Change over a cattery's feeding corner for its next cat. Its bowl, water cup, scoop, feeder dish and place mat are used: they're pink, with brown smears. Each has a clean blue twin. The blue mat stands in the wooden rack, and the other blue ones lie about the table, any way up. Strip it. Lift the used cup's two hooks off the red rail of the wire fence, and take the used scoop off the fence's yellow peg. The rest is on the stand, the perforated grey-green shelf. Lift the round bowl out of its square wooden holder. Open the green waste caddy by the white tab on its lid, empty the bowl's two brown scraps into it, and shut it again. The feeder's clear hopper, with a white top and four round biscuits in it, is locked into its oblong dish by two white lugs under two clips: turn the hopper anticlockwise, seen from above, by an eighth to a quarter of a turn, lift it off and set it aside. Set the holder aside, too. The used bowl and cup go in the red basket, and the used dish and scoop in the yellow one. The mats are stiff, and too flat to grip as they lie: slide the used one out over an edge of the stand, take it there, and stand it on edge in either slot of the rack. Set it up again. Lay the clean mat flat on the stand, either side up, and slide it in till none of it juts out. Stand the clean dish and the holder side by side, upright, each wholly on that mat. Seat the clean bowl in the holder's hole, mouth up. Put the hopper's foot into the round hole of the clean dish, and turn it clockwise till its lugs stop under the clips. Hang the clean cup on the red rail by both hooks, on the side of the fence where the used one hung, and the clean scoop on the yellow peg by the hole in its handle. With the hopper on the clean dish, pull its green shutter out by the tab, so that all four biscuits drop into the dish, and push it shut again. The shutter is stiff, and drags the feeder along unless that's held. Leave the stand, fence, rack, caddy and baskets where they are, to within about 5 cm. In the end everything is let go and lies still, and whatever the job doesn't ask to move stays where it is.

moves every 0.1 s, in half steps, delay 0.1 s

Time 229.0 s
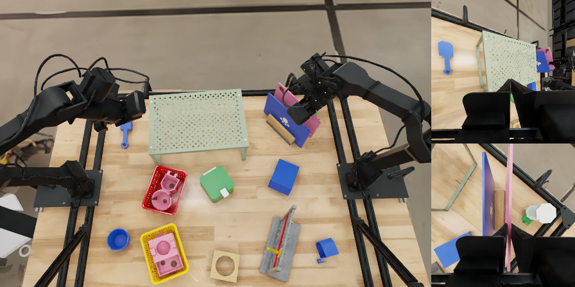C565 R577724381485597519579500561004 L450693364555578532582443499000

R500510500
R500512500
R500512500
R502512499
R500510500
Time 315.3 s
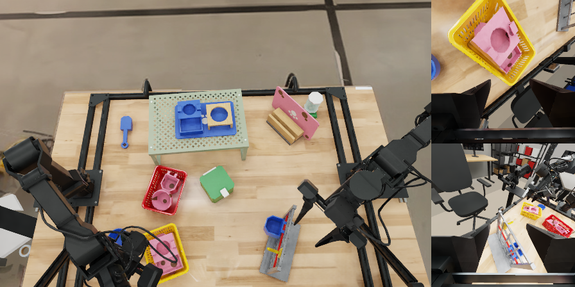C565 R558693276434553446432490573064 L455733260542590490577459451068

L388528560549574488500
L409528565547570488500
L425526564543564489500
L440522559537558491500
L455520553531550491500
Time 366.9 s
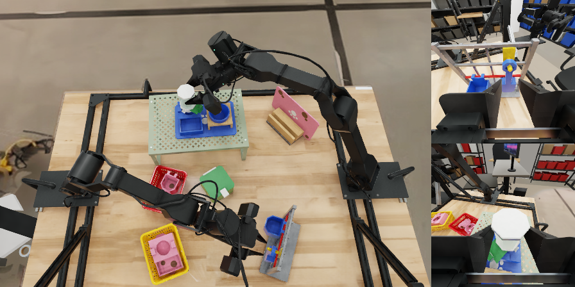C565 R481697377417552481479502598047 L536717270581550469464501407029

R501508498
R500510500
R500510500
R500508500
R499512498
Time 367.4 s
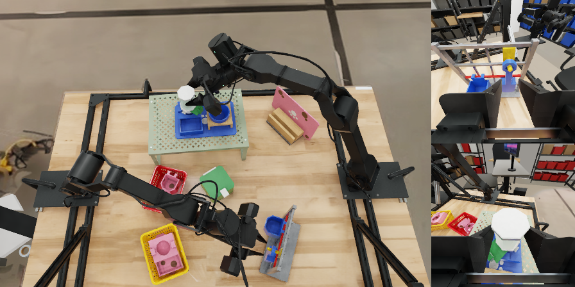C565 R481699377416552481479502598047 L536717270581550469464501407029

R499508498
R500508500
R500508500
R500508500
R500510500
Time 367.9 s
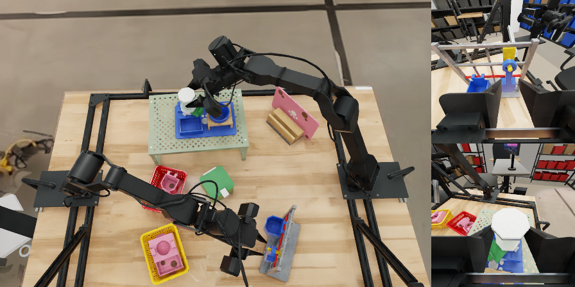C565 R481701377416552481479502598047 L536717270581550469464501407029

R500506500
R500506500
hold
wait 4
R500502500499510498490
R499502502500518500490
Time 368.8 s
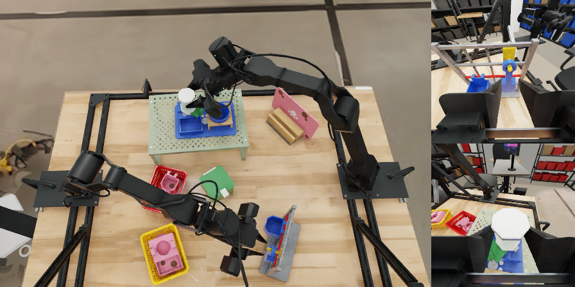C565 R481701377416551481479502598047 L536717270581550469464501407029

R499502502498530501490
R501500504496536501490
R501500504496540501490
R499500502498540501490
R499500504498540501490
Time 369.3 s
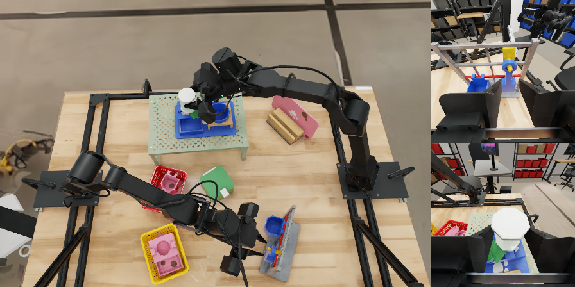C565 R480701378414551505507502600047 L536717270581550469464501407029

R501500502498540501490
R503500503498540501490
R501500504498540501490
R501500504498540501490
R501500504498538501490
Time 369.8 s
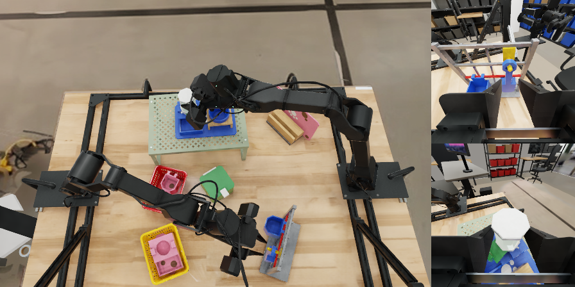C565 R480701378421551534540502591047 L536717270581550469464501407029

R502500506498540501490
R502500506498540501490
R503500503498534501490
R502500501498526501490
R503500503498514501490
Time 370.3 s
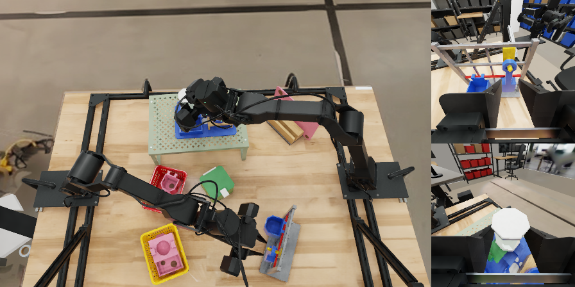C565 R479701379435551557567502574047 L536717270581550469464501407029

hold
hold
hold
hold
L498498509
L490494524498502501500
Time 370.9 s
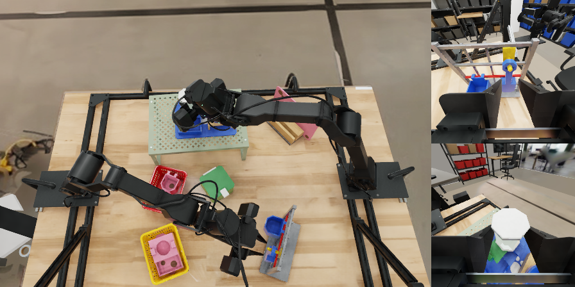C565 R479701379437551559570503572047 L536717270581550470464501407029

L480488552499504502500
L465480573500508500500
L449478590500510500500
L431478600498512501500
L414476603498514499500
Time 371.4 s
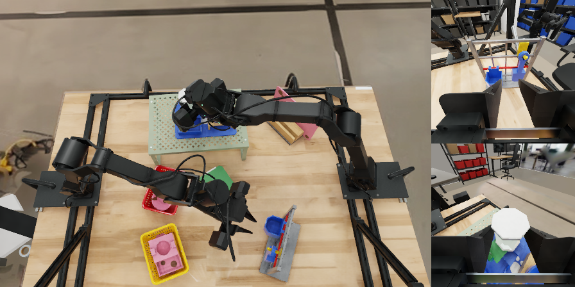C565 R479701379437551559570503572047 L527713286579551465459499409029

L398480601497514497500
L385488597494514495500
L374492583494514493500
L367500564493516490500
L369504549494514487500
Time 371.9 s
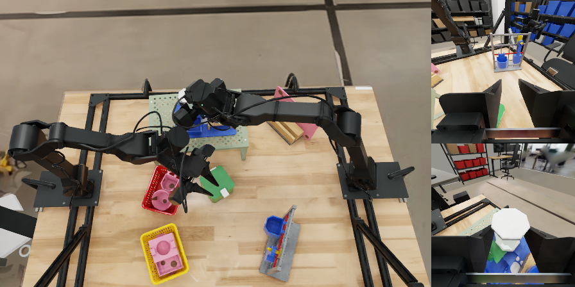C565 R479701379437551559570503572047 L499708310576545453449496414029

L372512534494512487500
L383514520494510485500
L397520510494510485500
L413518503496508487500
L432516497497506488500
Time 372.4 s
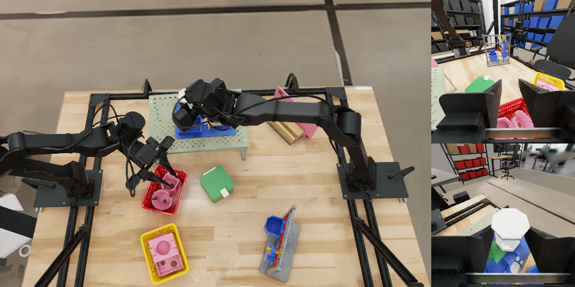C565 R479701379437551559570503572047 L470711316576533443441497419029

L451514496497504490500
L472510496498502494500
L489502499
hold
hold
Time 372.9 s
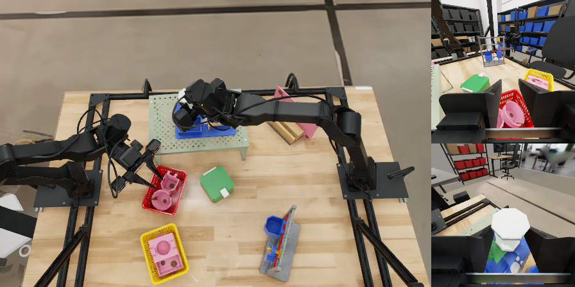C565 R479701379437551559570503572047 L461713315576527441439499421029

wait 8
L514496525500490500500
L546480593502462501500
L571462677502430501500
L566450731501412498500
L538454729499414496500
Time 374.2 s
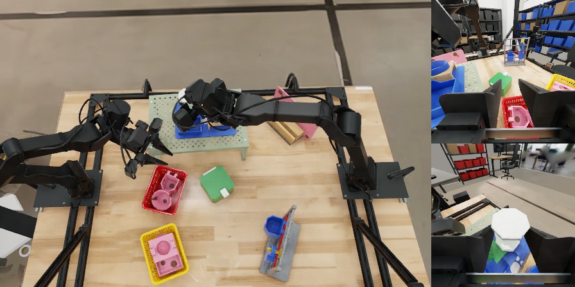C565 R479701379437551559570503572047 L469709332588528461459501409029

L512466661498442494500
L500486571499474498500
L500498513
L500502500
hold
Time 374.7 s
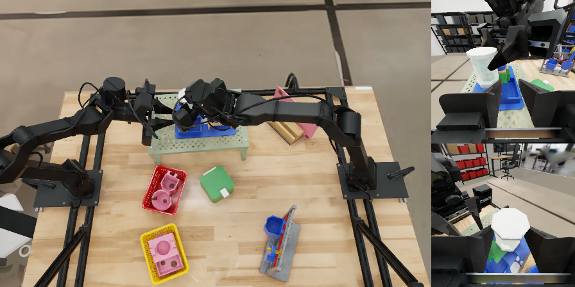C565 R479701379437551559570503572047 L474703365596526501501501400029

hold
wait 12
L508502500499500498490
L515502500499502498490
L518502499500502500493
L512502499
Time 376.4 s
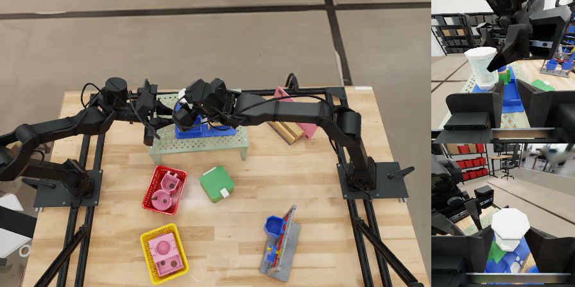C565 R479701379437551559570503572047 L476703365597526500500501400020

L510502499
L511504501
L513502500
L512502499
L510502499
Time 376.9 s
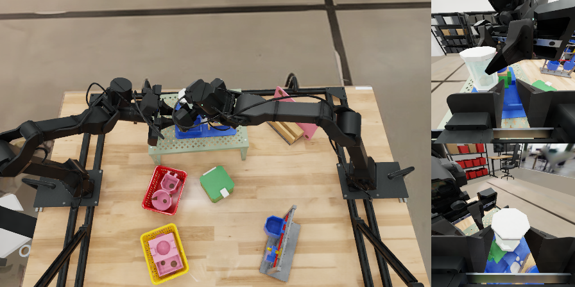C565 R479701379437551559570503572047 L479704365596526500500501400020

L510500499
L510502499
L508500500
L509500502
L509502502
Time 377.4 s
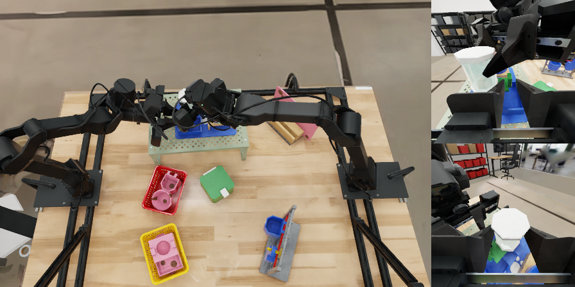C565 R479701379437551559570503572047 L481704365596526500500501400020

L508502500
L510502499
L511502501
L510500499
L504500499499500498480
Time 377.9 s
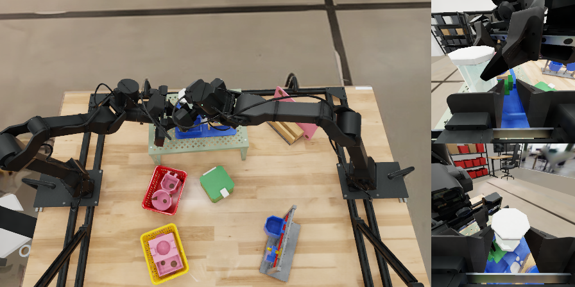C565 R479701379437551559570503572047 L483705365596526500500501400020

L502500499499500498480
L501500502500500500491
L500502500498500501492
L500502500500500500492
L499500498500500500492
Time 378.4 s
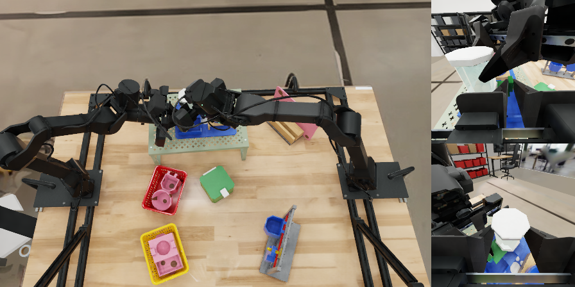C565 R479701379437551559570503572047 L483705365597526500500501400008

hold
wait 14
R499500502 L502502493
L500500487
R501498502 L499500484
L500500487
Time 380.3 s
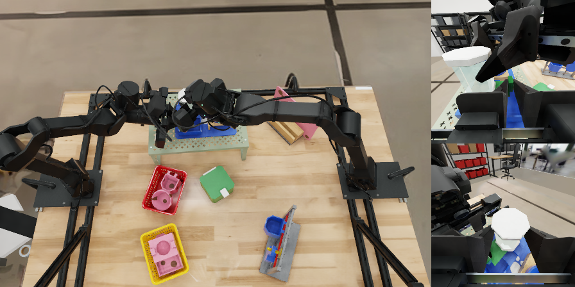C565 R479701379437551559569503572047 L483705363597526501500501400008

L501502489
L501500489
L500502487
L500500487
L501500489
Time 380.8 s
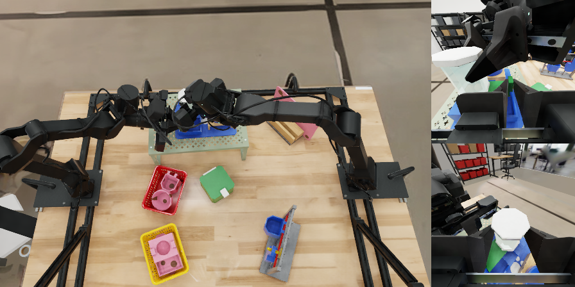C565 R479701379437551558569503572047 L483705361597526501500501400008

L501502489
L500502487
L499500490
L499500490
L502500491
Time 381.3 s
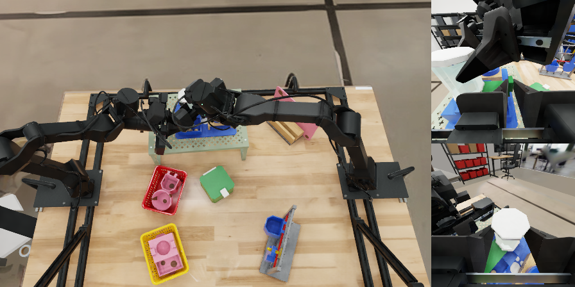C565 R479701379437551558569503572047 L483705358597526501500502400008

L501500489
L501500489
L501500489
L501500489
L500500494
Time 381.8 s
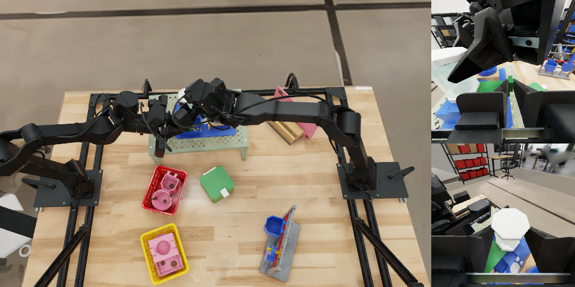C565 R479701379437551558569503572047 L484705356597526501501502400008

hold
hold
hold
hold
hold
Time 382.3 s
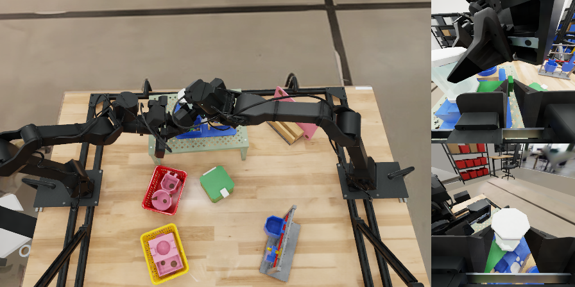C565 R479701379437551558569503572047 L484705356597526501501502400008

hold
hold
hold
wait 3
R501500496 L500500506
R500500492 L500500515
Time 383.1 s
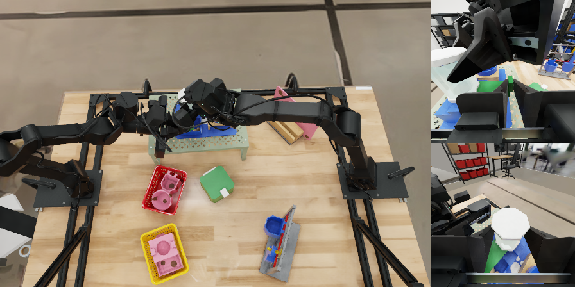C565 R479701379437551558569503572047 L484705356597526501501502400008

R500502494 L501500510
R498500494 L501500510
R498502492 L501500516
R498502492 L499500519
R498502492 L501500516
